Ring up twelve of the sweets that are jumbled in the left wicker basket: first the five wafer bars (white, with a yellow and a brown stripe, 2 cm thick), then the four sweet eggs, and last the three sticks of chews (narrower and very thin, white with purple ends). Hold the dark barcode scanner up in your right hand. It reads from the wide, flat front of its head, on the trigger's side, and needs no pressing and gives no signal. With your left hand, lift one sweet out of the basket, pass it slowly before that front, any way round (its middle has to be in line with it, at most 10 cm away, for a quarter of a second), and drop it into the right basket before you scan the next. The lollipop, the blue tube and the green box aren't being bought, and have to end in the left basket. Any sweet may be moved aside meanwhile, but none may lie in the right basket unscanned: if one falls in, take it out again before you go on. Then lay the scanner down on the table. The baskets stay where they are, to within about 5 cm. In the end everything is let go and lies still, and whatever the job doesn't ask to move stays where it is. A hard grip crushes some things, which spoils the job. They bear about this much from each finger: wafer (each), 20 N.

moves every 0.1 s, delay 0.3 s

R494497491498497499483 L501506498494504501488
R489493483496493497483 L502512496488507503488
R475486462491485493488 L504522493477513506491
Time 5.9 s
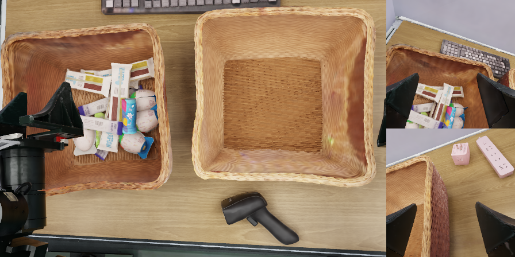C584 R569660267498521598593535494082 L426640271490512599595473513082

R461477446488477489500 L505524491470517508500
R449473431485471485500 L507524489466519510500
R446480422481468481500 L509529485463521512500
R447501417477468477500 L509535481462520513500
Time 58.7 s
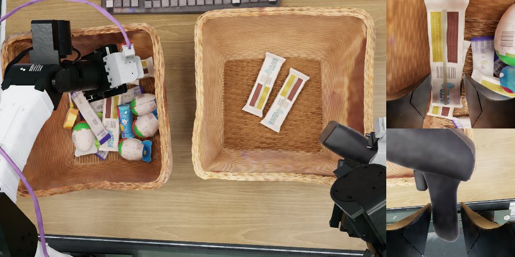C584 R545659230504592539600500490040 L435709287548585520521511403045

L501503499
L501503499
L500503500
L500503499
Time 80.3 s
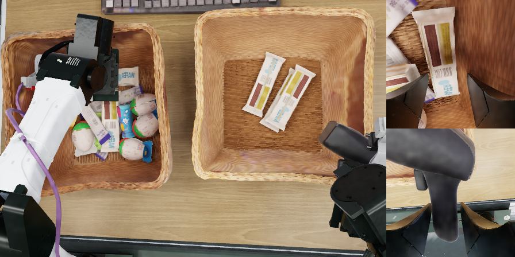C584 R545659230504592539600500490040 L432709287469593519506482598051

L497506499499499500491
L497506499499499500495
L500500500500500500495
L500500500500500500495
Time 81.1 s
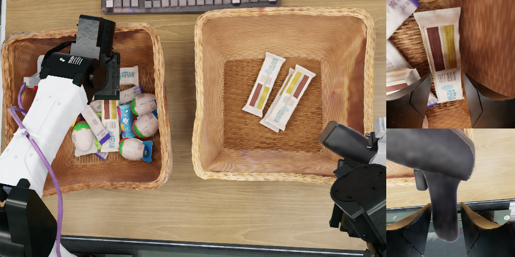C584 R545659230504592539600500490040 L432711286469593517506484599045

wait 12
L500494499
L499488498
L499480496
L499472494500501501500
L499456490499508504500
L499440485498514507500
L499431484498520510500
L500428484499524512500
L499439486500521512500
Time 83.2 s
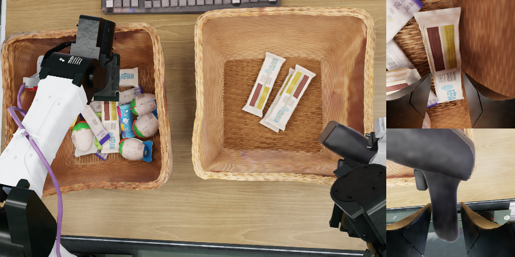C584 R545659230504592539600500490040 L431709284468594515509487599045

L500453486499518511500
L498465490499512509500
L497472494501508507500
L498473497503505505500
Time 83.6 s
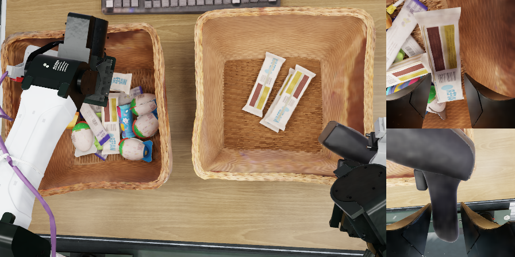C584 R545659230504592539600500490040 L431696281465591520529490595045

L499473499504503504500
L500473499504502504500
L500473499504502503500
L500475500504502503500
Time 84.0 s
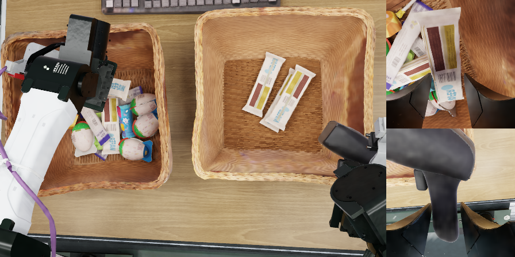C584 R545659230504592539600500490040 L430696280463591519533493594045

L499481501503501502500
L498492500
hold
L500506499
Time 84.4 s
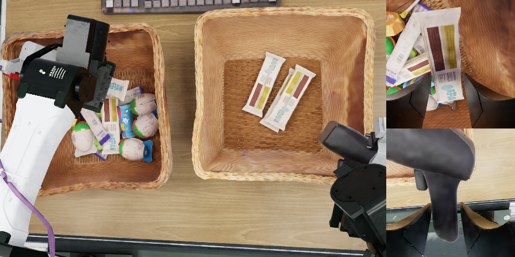C584 R545659230504592539600500490040 L430688280462589524535490593045

L501506500
L501506500
L501506500
L501506500
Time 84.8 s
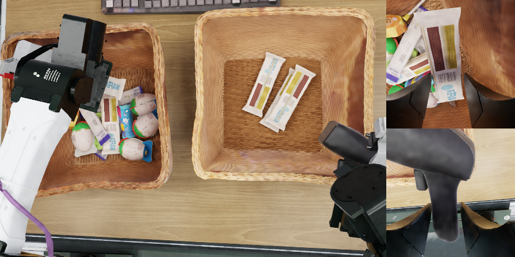C584 R545659230504592539600500490040 L430688279461589524535490593045

L501506500
L501505500
L501505500
L501503500
L501502500
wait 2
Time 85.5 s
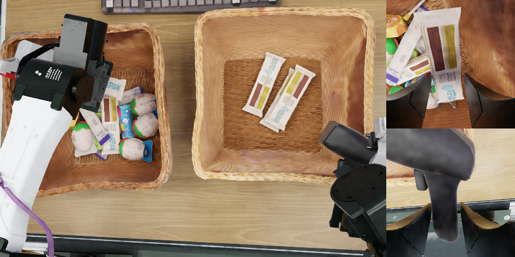C584 R545659230504592539600500490040 L430689279461589523535492593045

L504491499501505500500
L507482497501510501500
L517459493501522504500
L524437489502532506500
L533414486505542508500
L537402483508547509500
L546411479509549511500
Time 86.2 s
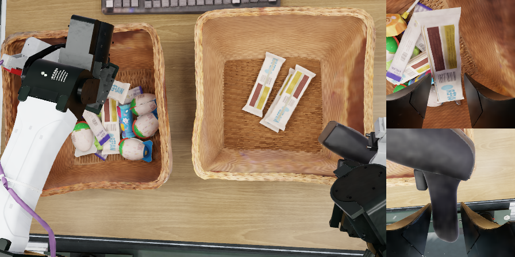C584 R545659230504592539600500490040 L436683278464589529554495584045

L554427476509549513500
L564450476510547513500
L571463478511544512500
L574469482514540509500
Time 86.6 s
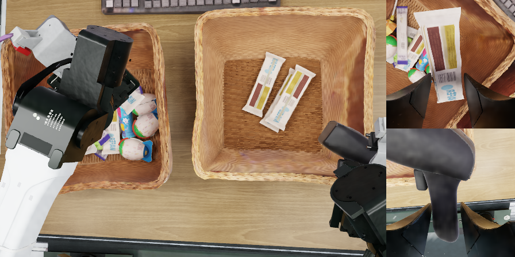C584 R545659230504592539600500490040 L454659272479582553588492548045

L577468488517538505500
L580468492519536501500
L583469494520536498500
L585471497519535496500
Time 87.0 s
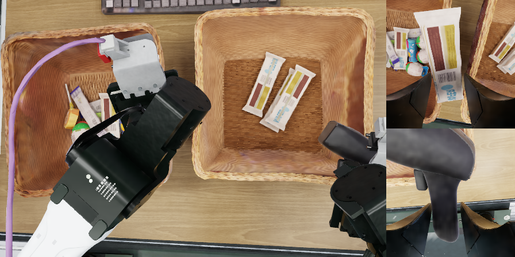C584 R545659230504592539600500490040 L478655262498577563600500503045

L587474498518535494500
L578481502516531494500
L570485504514529492500
L550489510511520491500
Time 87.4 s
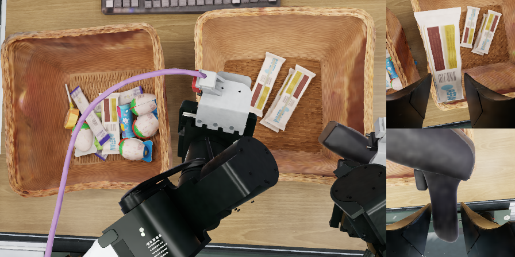C584 R545659230504592539600500490040 L502651257521569569595503468045

L535494514508513491500
L523501515505507493500
L517506514503505495500
L514508515502503495500
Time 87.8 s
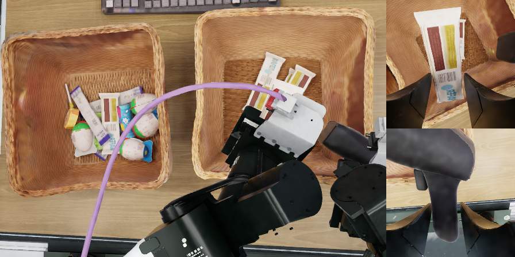C584 R545659230504592539600500490040 L515651257537563569587503450045

L511508516502502495500
L510507517502501495500
L511506517502501495500
L511507517502501495500
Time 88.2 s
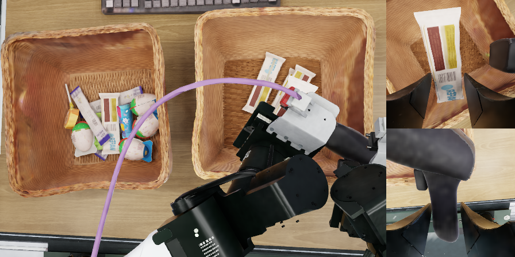C584 R545659230504592539600500490040 L517655259538563568586503448045

L511508517502501495500
L512520523501501495500
L513531529500501496500
L504549536497501497500
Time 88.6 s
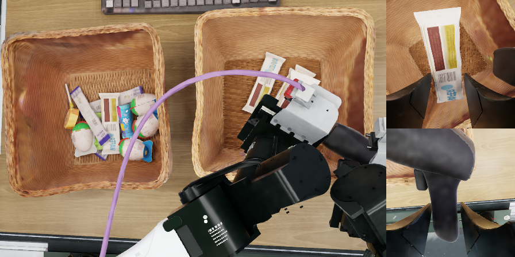C584 R545659230504592539600500490040 L519659261538563568586504449045

L496562539495502499500
L489558535494502499500
L489547531495502497500
L496527523498503495500
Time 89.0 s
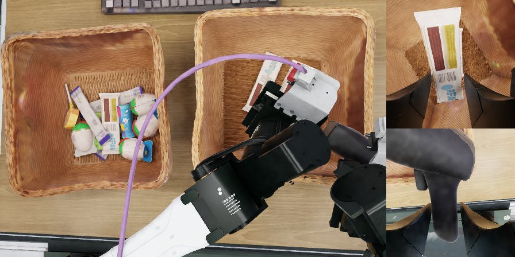C584 R545659230504592539600500490040 L519674268535567565586504449045

L501514517500504494500
L506503512502504494517
L507498509502503494517
L506496508502502494514
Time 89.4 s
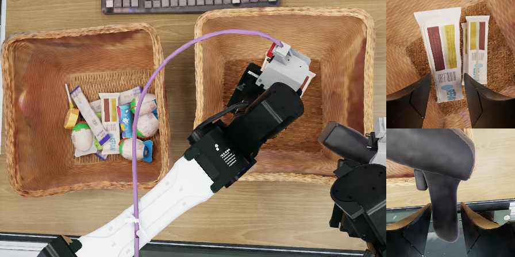C584 R545659230504592539600500490040 L513689275532573560586504450047

L504497507502502495500
L503498506501501496500
L503498506501501496500
L502498506501501496500
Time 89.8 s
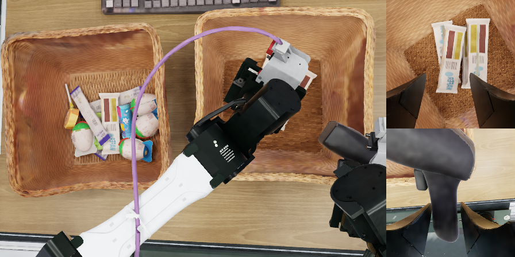C584 R545659230504592539600500490040 L514689276534572560586502449061

L502498504501501497500
L501499502
L501498500
L501498500
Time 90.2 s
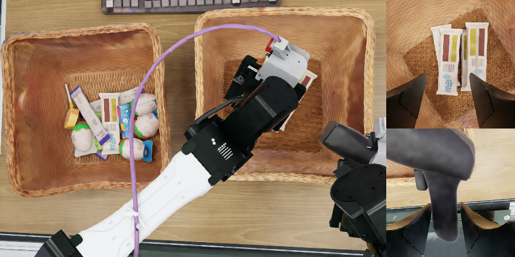C584 R545659230504592539600500490040 L514689277537571561586500448061

hold
hold
hold
L495489498500498502495
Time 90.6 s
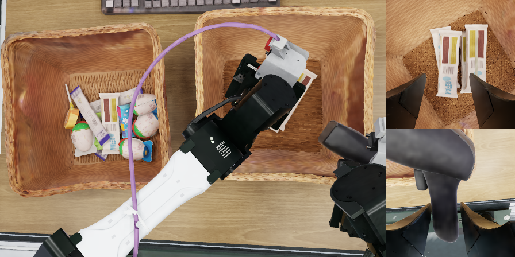C584 R545659230504592539600500490040 L515689277538570561585499448061

L490480497499496503495
L477457495497491505500
L465433494497486506500
L447416494497482506500
L428413491496478505500
L407431487494477506500
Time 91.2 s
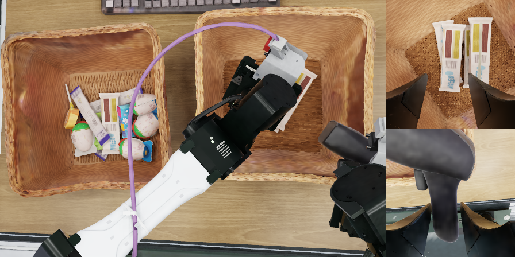C584 R545659230504592539600500490040 L512685276532574559586502450057

L396452485492476506500
L392476482490477506500
L394494480489478505500
L399515478489479505500
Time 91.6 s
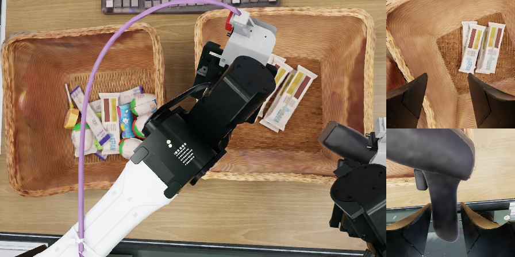C584 R545659230504592539600500490040 L492662278520575563594503467057

L406526480489480503500
L420540483491482502500
L433547489494483501500
L451547494497486500500
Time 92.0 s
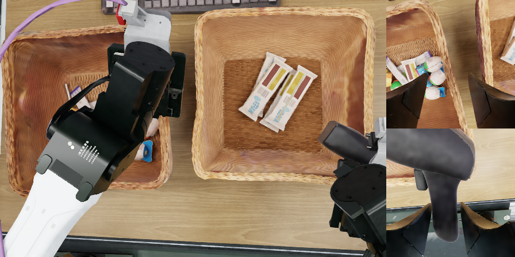C584 R545659230504592539600500490040 L458664275501582558599506490057

L463542499499488500500
L477526505502491499500
L485515507504493499500
L493505507504496499500
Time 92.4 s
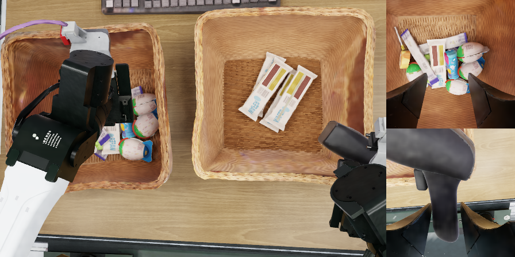C584 R545659230504592539600500490040 L438682270488587547599510506057

L497501505503497499500
L498498502
L498498501
L498499499
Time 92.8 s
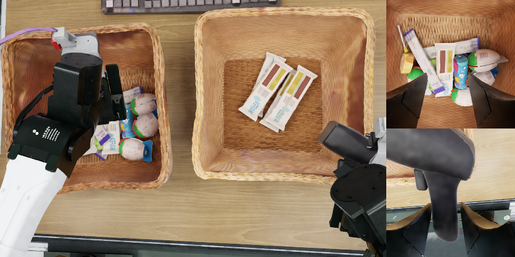C584 R545659230504592539600500490040 L434686272487586549599509511057

L498499498
L498499498
L499499498
L499499498
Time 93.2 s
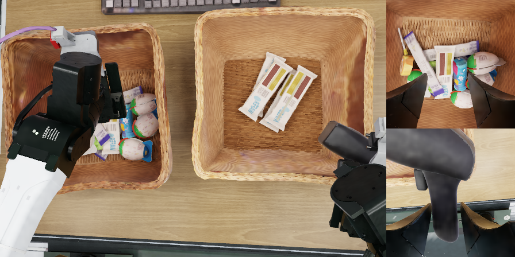C584 R545659230504592539600500490040 L434686273487586550599508511057

L499499498
L499499498
L499499498
L499499498
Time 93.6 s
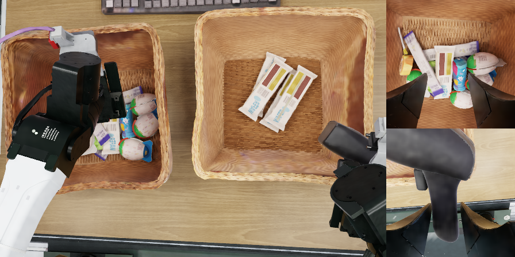C584 R545659230504592539600500490040 L434686273487586550599508513057

L499499498
L499499498
hold
hold
hold
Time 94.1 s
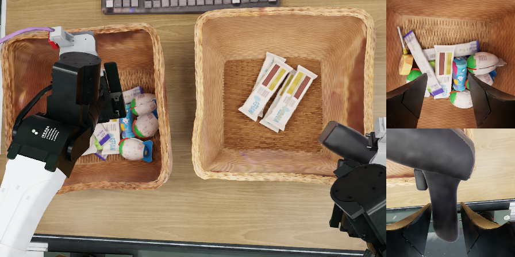C584 R545659230504592539600500490040 L434686272487586549599508513057

hold
hold
hold
hold
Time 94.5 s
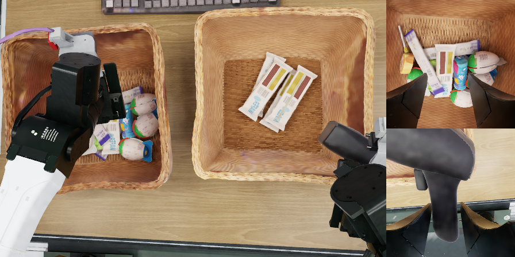C584 R545659230504592539600500490040 L434686272486586549599508513057

L506508495496500502495
L512515490491499504495
L520528483484497507491
L527540479478496509491
L521540483481496508491
L511532487486495507492
L502516493493495504495
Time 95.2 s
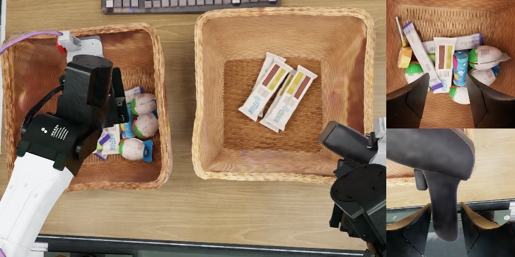C584 R545659230504592539600500490040 L439693267480591537598517512046

L499506499497496503500
L500503502498498502500
L501503502
L502503503
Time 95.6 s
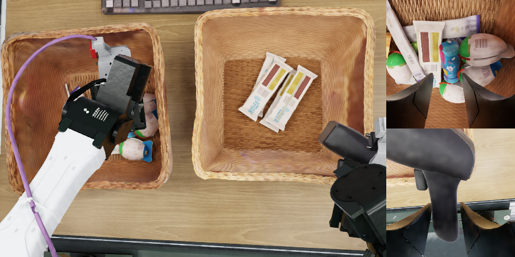C584 R545659230504592539600500490040 L440698264475593529597521514040

L502503503
L502503503
L501502501
hold
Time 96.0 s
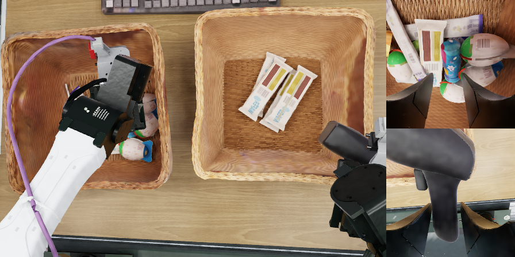C584 R545659230504592539600500490040 L440698264474592528596522515040

hold
hold
hold
hold
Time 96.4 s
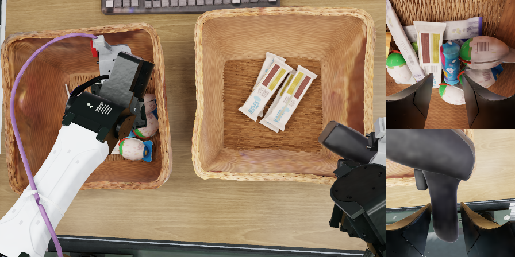C584 R545659230504592539600500490040 L440699264474593527596523515040

L500503500
L500506500
L499507499
L499509499
L499512499
L499513498499500499500
L498515496
L497517495
L498517494
L497517495
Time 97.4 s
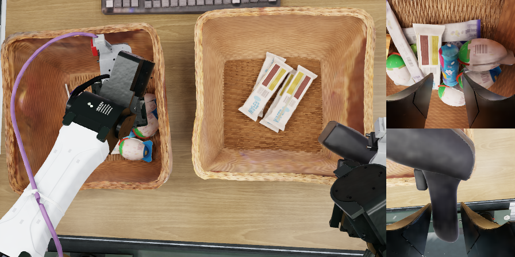C584 R545659230504592539600500490040 L441700265474592528596523515040

L497518495497500499500
L497516495
L497517495
L496517494
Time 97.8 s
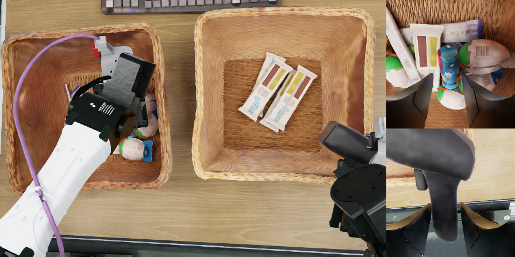C584 R545659230504592539600500490040 L440702265474593527596523515040

L496516494
L496514495
L497512496
L497511496498500499494
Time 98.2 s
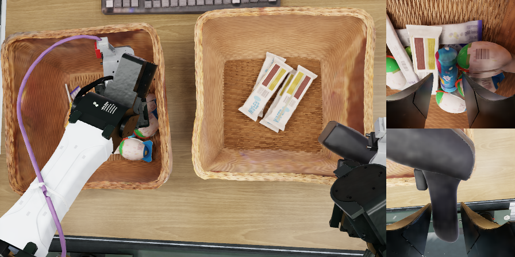C584 R545659230504592539600500490040 L440704264473593527596524515040

L497510495498500499494
L497510495498500499488
L498508495498500499488
L499505497498500499488
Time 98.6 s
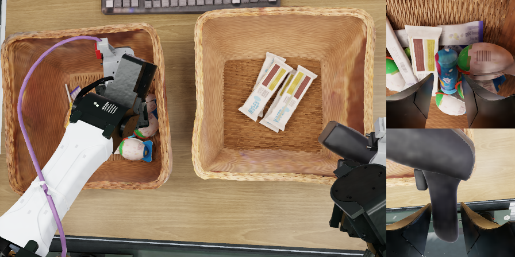C584 R545659230504592539600500490040 L440705264473593526596524515034

L500504498499501499488
L500504498499501499494
L500503498499500499494
L500503498499500499494
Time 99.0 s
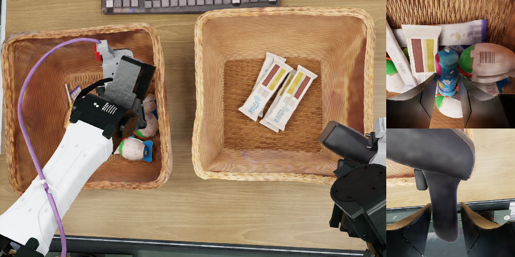C584 R545659230504592539600500490040 L439706264474593526596523515029

L500503498499500499504
L500503498
L500503498
L500503498
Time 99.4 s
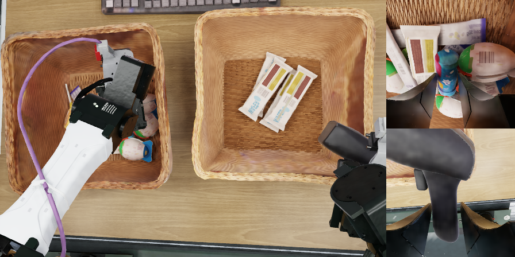C584 R545659230504592539600500490040 L440706264474593526596523514029

L500503498
L500503498
L500503498
L501496499
L503488500
L504476501500501499500
L506464502502502499500
L501447505508506496500
L496433506514511494500
L493433504516512493500
L492441503515511494500
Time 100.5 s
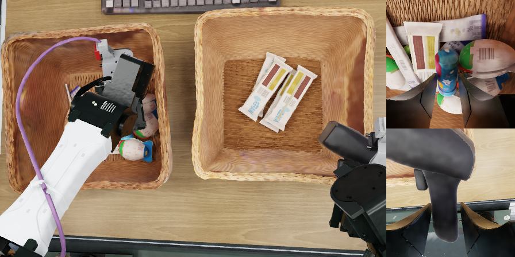C584 R545659230504592539600500490040 L440703263475594524596523513029

L495466499508508497500
L499487498502506499500
L502495498500504500500
L502495499
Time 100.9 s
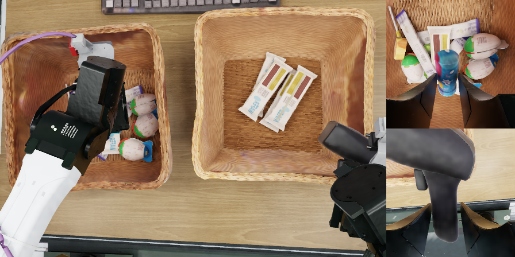C584 R545659230504592539600500490040 L437686266484590541599514507029

L501495499
L501494499
L501495499
L501495499
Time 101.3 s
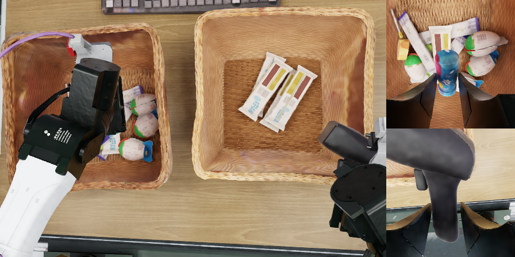C584 R545659230504592539600500490040 L437686265485590540599514505029

L501495499
L501495500
L501495500
L501496500
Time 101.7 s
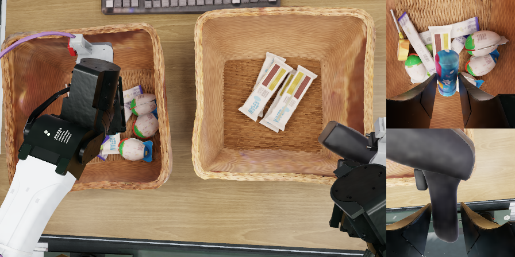C584 R545659230504592539600500490040 L437686265485590540599514505029

L501497500
L501498500
hold
hold
hold
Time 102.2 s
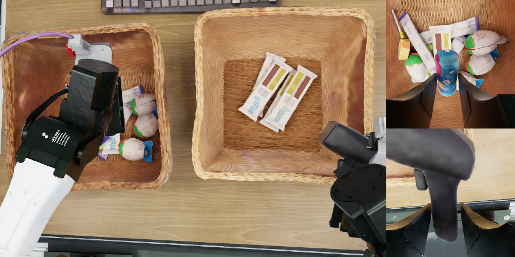C584 R545659230504592539600500490040 L437685265485590541599514505029

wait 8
L496499503500505499500
L491499504499511498500
L479500508496524496500
L467501512495534495500
L459502515493545494500
L460502517492552493500
